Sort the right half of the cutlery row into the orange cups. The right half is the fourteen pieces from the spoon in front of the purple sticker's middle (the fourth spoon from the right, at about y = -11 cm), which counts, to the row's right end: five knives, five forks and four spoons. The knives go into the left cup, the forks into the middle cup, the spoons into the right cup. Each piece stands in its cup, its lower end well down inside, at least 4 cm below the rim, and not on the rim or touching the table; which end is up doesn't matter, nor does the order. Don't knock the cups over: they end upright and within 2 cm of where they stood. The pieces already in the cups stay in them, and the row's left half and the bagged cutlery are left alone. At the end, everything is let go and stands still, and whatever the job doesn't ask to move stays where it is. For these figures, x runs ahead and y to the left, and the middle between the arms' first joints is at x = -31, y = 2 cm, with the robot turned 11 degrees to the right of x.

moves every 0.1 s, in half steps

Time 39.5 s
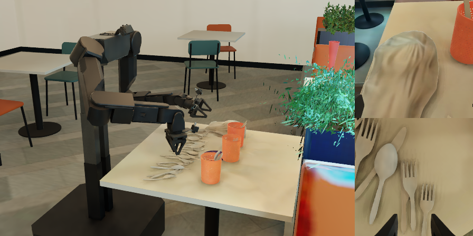C520 R499688637502600502539501408030e427618610 L545683758588538472469503405099e435679807

R437536399495506505500
R444548426497504503500
R452562449
R465570485500502506500
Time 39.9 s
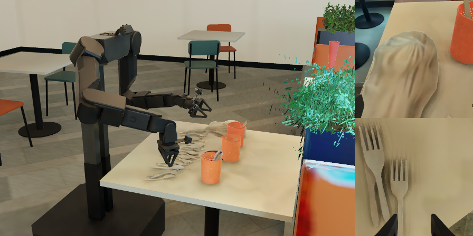C520 R492696624503600501537500407030e421616607 L545683758588538472469503405099e435679807

R483564505500502506500
R497550518
R503546534
R500538531
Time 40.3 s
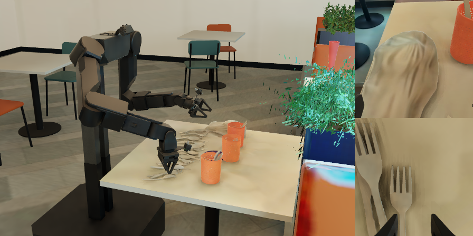C520 R492704626502600501536500407030e423620609 L545683758588538472469503405099e435679807

R498532523
R496526516
R497524518
R495520512
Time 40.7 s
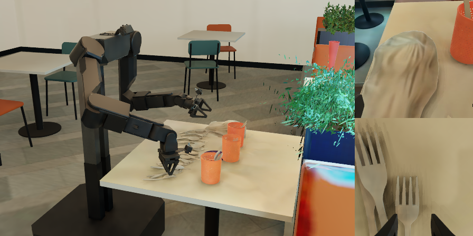C520 R493706628502600501536500407030e425622610 L545683758588538472469503405099e435679807

R493516510
R492514508
R492512508
R492512508
R492512508
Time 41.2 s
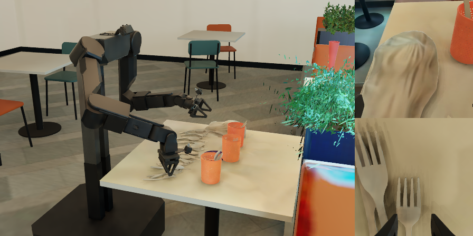C520 R492707628501600501536500407030e425622610 L545683758588538472469503405099e435679807

R496510507
R499504504
hold
hold
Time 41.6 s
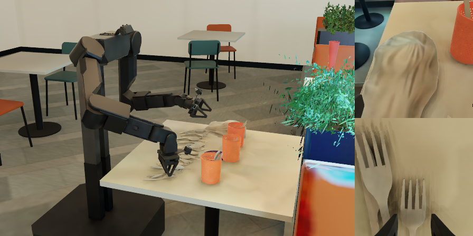C520 R492708629501600501537500407030e425623611 L545683758588538472469503405099e435679807

hold
R496502499500502500500
R494502500498506501500
R492504500
R494504500
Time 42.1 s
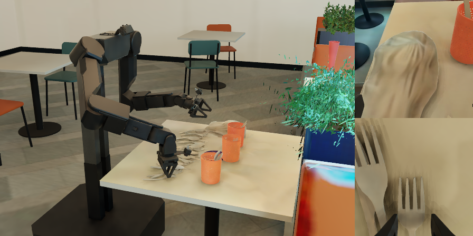C520 R491709629500600500534500406030e425623611 L545683758588538472469503405099e435679807

R498504499
R499506498
R499508498
R499510502
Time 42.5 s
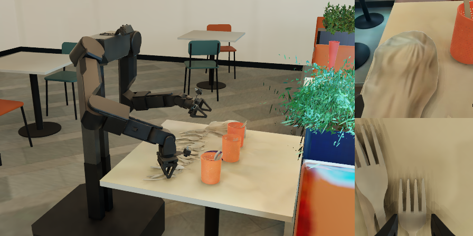C520 R491710629501600500534499406030e424624611 L545683758588538472469503405099e435679807

R499512502
R501512502
R500510500
R500508500
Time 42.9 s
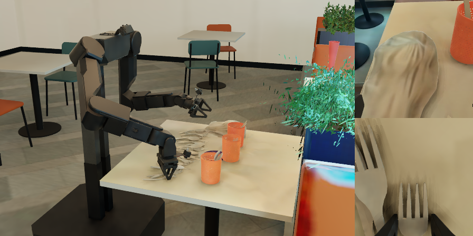C520 R491712629501600500534499406030e425625612 L545683758588538472469503405099e435679807

R498508501
R498510499
R498512501
R498512501
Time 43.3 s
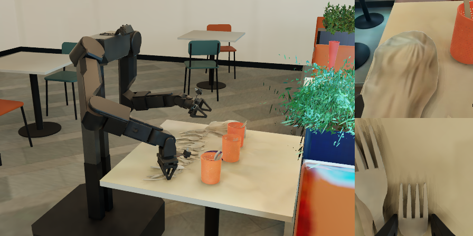C520 R491712629501600500535500406030e425625612 L545683758588538472469503405099e435679807

R498512501501502502495
R498512501501502502495
R498512501500502500491
R499512498500504500491
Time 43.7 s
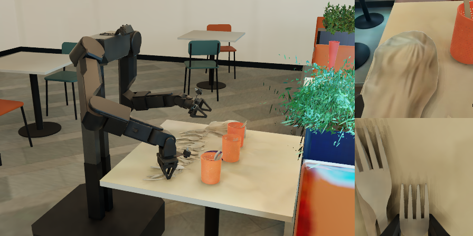C520 R491712630501600500536500407023e425625612 L545683758588538472469503405099e435679807

R497508497500504500491
R495508497500504500491
R497508497500504500495
R497508497500502500495
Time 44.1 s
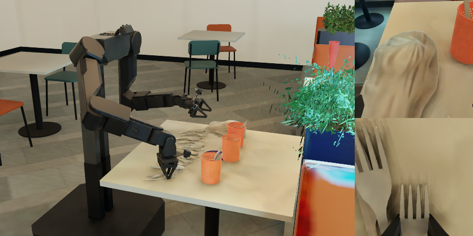C520 R491712630501600500535500406022e425624611 L545683758588538472469503405099e435679807

R497500497502502499495
R497490497501502498505
R497456497504504491500
R497424497506502484500
R508430506506500486500
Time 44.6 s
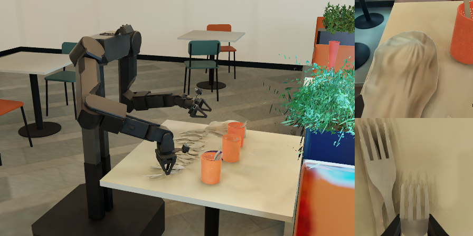C520 R490707630505600502534500406022e421622610 L545683758588538472469503405099e435679807

R521456517504500491500
R530474533504498493500
R534474534504498493500
R530474527504498493500
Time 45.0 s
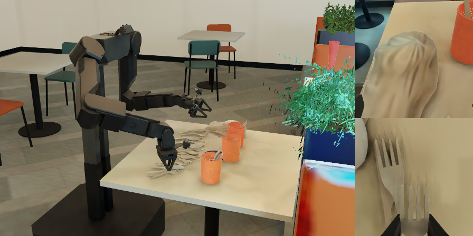C520 R492703632508600502533499406022e421622609 L545683758588538472469503405099e435679807

R526476520504500493500
R523478516502500493500
R524478518503498495500
R526478520503498495500
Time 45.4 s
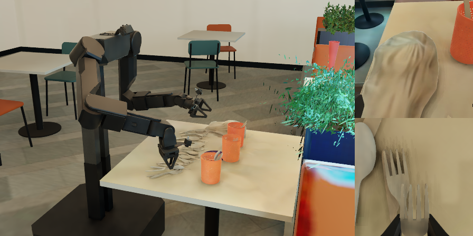C520 R495702634509600503533499406022e422622610 L545683758588538472469503405099e435679807

R526478520502498493500e507506504
R520480513503498495500e501504502
R513484509
R504494505
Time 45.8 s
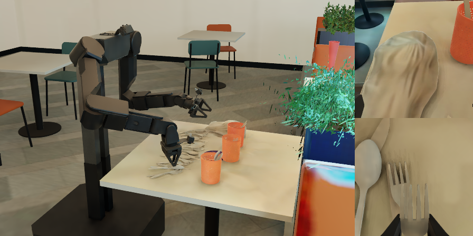C520 R498700636511599503533499406022e423623610 L545683758588538472469503405099e435679807

R504494505
R504494505
R504494505
R504494505
R502496506
R501498504
hold
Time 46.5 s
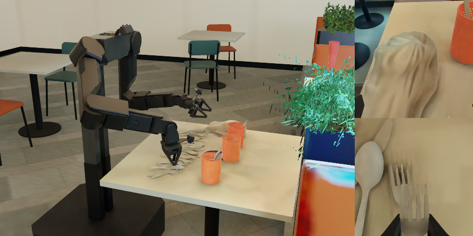C520 R498699636512599504533500406023e423623610 L545683758588538472469503405099e435679807

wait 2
R519484509501504489500
R536470519501508481500
R558450536502510470500
R574438548502512464500
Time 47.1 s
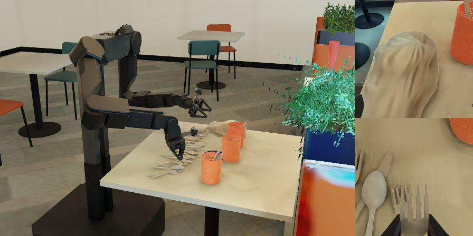C520 R507692639527596502525495403023e424624611 L545683758588538472469503405099e435679807

R580430557503512460500
R583430558505512457500
R580430557505512457500
R580432555503512460500
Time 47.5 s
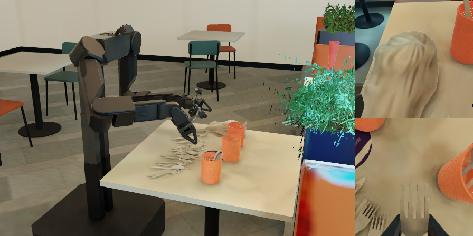C520 R524677649556583499511491401023e429628615 L545683758588538472469503405099e435679807

R580432557503512460500
R582430556503514460500e546544545
R582428554503514460500e549544551
R580432555507514459500
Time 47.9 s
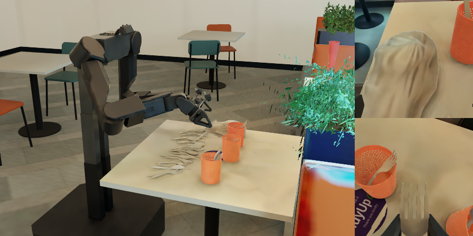C520 R541661660578562494498492400023e439636624 L545683758588538472469503405099e435679807

R582440548503514460500
R585444543502516462500
R585464538503518466500
R585472536502516468500
